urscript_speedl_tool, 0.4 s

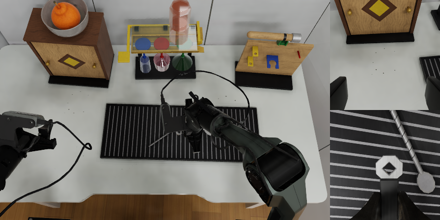R 78 925 321, -5 99 13, -14 -14 98, 14. L -340 743 278, 11 57 81, 99 1 -14, 69. Camera 1001, 0 92 39, 100 0 0

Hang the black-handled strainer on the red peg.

speedl(in_tool([-0.107, 0.078, 0.004, -0.36, 0.07, 0.57]), a=5) # right
rq_move(255) # right
speedl(in_tool([0.000, 0.000, 0.000, 0.00, 0.00, 0.00]), a=5) # left
rq_move(77) # left
